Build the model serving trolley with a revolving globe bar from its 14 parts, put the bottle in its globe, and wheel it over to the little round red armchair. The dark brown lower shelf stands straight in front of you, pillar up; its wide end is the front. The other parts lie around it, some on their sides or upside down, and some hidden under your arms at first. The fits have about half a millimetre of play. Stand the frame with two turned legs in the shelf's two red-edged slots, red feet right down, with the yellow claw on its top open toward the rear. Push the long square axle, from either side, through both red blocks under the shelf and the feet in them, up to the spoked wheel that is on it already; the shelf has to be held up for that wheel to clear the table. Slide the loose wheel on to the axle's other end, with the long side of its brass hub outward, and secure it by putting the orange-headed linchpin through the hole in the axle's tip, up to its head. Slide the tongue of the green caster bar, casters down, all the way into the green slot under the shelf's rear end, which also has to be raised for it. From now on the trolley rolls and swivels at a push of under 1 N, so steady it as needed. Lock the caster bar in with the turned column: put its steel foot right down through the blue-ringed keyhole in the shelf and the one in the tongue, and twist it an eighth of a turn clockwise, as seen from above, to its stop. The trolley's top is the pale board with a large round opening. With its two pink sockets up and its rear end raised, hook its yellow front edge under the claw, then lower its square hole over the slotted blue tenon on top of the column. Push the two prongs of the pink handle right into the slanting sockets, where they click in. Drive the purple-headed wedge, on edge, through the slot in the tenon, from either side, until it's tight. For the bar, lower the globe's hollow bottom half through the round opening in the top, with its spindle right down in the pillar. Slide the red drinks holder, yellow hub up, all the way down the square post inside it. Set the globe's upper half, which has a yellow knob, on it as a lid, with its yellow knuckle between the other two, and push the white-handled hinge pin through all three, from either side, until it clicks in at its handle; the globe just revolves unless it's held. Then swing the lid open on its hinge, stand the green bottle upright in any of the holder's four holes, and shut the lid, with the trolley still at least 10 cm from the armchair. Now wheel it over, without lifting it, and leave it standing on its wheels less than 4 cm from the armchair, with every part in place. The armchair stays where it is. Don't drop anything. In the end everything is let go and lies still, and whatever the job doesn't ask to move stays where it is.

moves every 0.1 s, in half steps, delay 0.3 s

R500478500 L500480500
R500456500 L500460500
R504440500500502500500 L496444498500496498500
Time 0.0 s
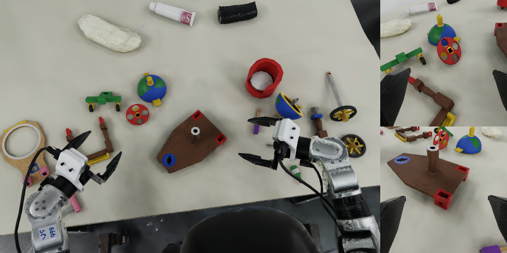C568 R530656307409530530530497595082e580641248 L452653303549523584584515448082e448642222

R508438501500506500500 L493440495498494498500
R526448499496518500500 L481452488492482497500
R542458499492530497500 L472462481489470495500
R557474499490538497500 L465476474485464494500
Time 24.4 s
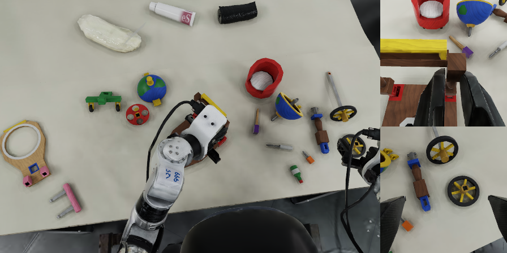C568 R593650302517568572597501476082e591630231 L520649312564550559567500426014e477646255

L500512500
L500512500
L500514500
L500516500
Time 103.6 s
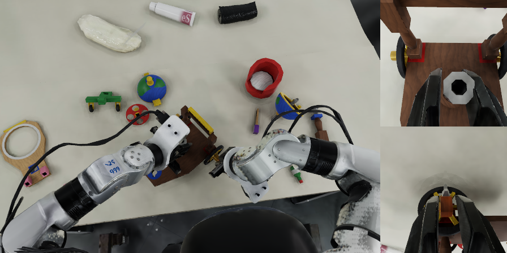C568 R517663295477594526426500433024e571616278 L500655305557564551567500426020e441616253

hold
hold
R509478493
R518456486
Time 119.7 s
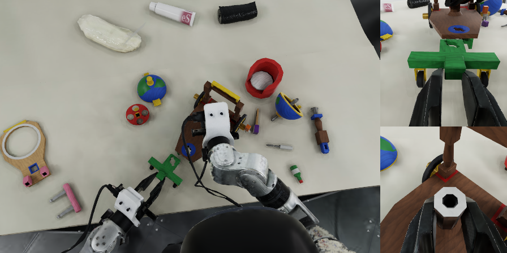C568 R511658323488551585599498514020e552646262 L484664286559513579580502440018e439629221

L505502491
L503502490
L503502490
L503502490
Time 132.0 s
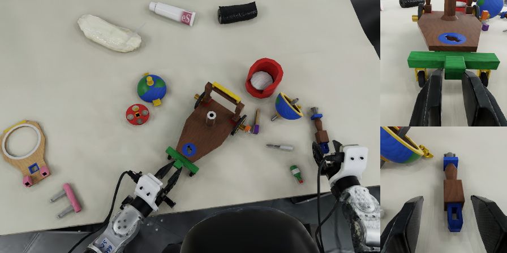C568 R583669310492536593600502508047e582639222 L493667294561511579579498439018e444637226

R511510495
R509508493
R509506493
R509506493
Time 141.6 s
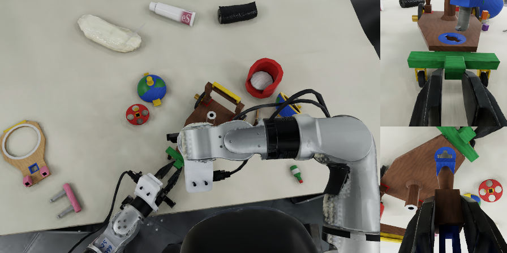C568 R501643301493594533401497488022e550594284 L493667294561511579579498439018e444637226

R496488514506502503490
R496488514504504502490
R496488514504504502490
R496488514
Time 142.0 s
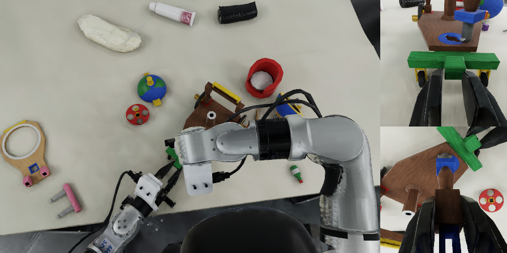C568 R500645300497595532401502484022e548594284 L493667294561511579579498439018e444637226

R497490510
R497492506
R498496502
R498496502
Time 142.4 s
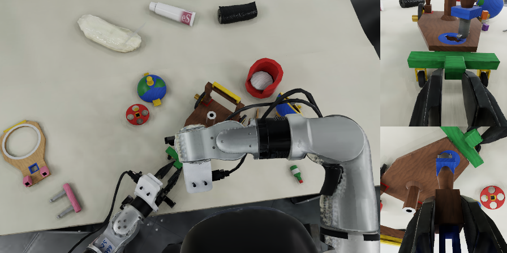C568 R500645301497594533401502485022e548593284 L493667294561511579579498439018e444637226

Re498490498
hold
hold
R504506498
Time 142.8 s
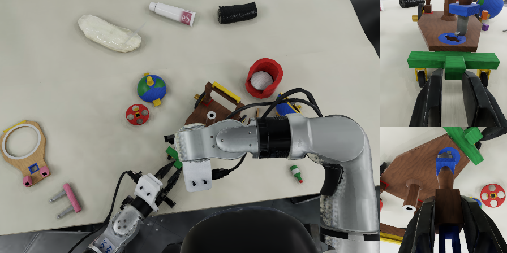C568 R500644302497594534401502485022e548593284 L493667294561511579579498439018e444637226

R502504500
hold
hold
hold
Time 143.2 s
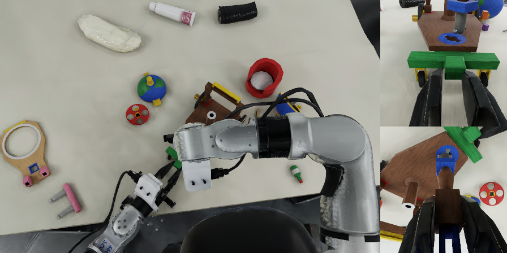C568 R500643302496594534401502485022e548592284 L493667294561511579579498439018e444637226

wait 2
R500500500500482500490
R498500500500466500490
R498498502502456500490
R498500502502454500490
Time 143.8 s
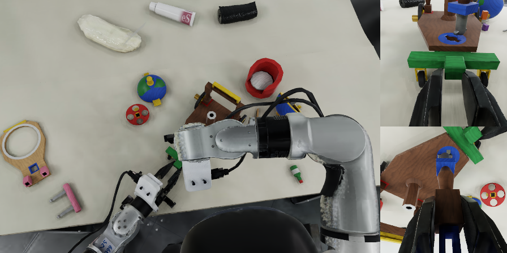C568 R500644302497594534401502486022e548592284 L493667294561511579579498439018e444637226

R500500502502454500490
R500502502500454498490
R500500502502454498490
R498500502502452498490
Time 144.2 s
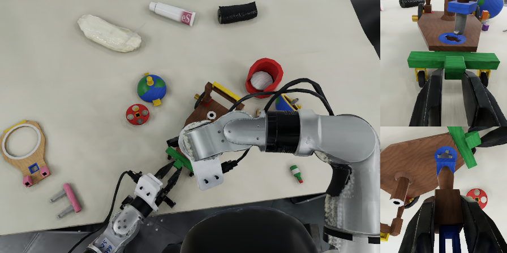C568 R500644302487594532408501461022e551591283 L493667294561511579579498439018e444637226

R498498502502452500490
R498498502500454500490
R500498502500454500490
R500498504502454498490
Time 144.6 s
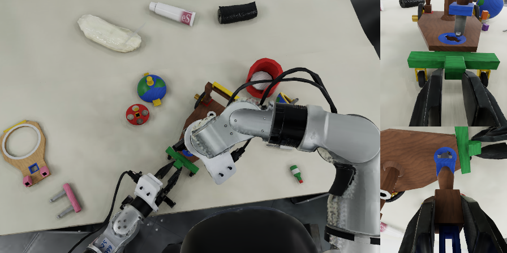C568 R499644302480594528421501439022e552591283 L493667294561511579579498439018e444637226

R500500502502452498490
R500500502502452498490
R500498504502454498490
R499496506504454500490
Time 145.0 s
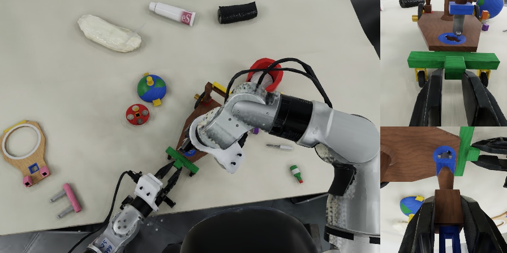C568 R499644302472594519444500417022e552592283 L493667294561511579579498439018e444637226

R499496506504454500490
R499498506506454499490
R499498508506454499490
R499498508506454499490
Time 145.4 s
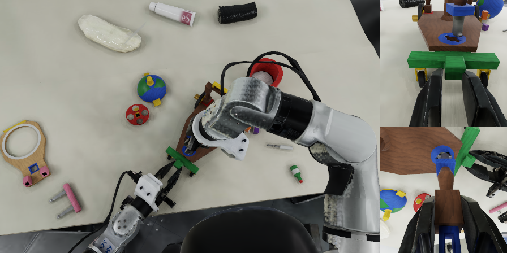C568 R499644302467594509469498405022e551593284 L493667294561511579579498439018e444637226

R501500508506452499490
R501500506504452498490e497474492
R503500506504468498490e497478494
R503502506502486498490
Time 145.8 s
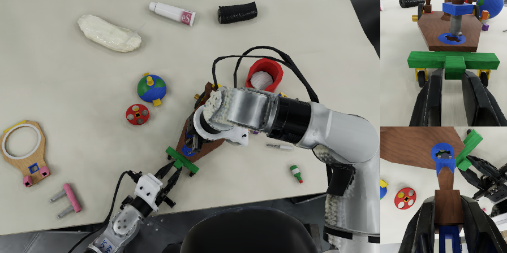C568 R498644302465594501492498400022e551592283 L493667294561511579579498439018e444637226

R504504504
R501500506
R502498504
R501498506
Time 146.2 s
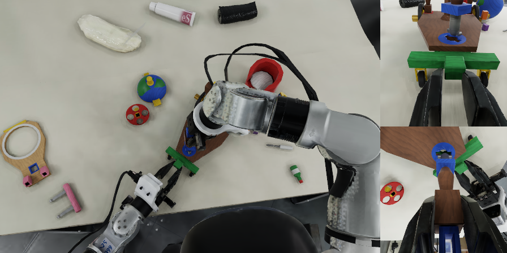C568 R498644302465594494513499401022e551589283 L493667294561511579579498439018e444637226

R500498504
R500498504
hold
hold
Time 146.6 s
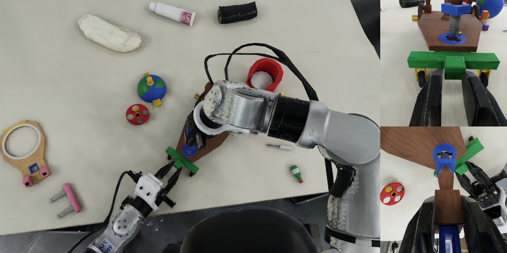C568 R498644302466594494513499401022e551589283 L493667294561511579579498439018e444637226

hold
R498502498
R496504496500498500490
R497506494
R497508494
R497506494e493484493
R499506494e491478493
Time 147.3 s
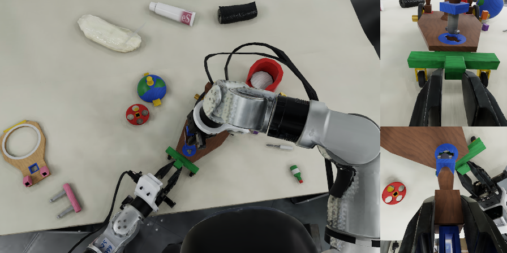C568 R498644303466594495513500401022e551589283 L493667294561511579579498439018e444637226

R501506494
R502508498
R500504498
hold
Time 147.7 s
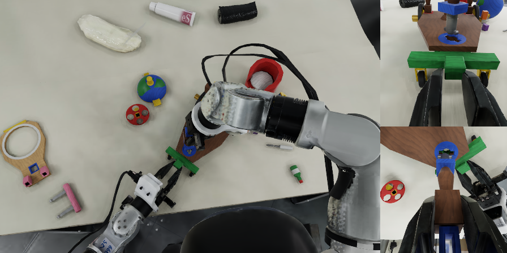C568 R498644302466594496515501401022e549586282 L493667294561511579579498439018e444637226

hold
hold
hold
hold
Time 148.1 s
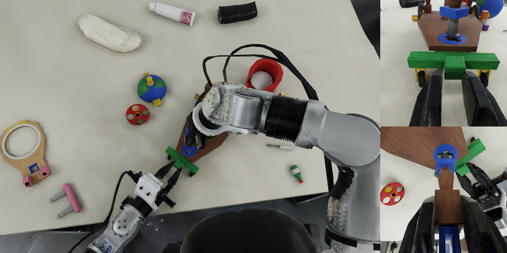C568 R498645302466594495514500401022e549586282 L493667294561511579579498439018e444637226

hold
hold
R500502502
R500506502500498502490
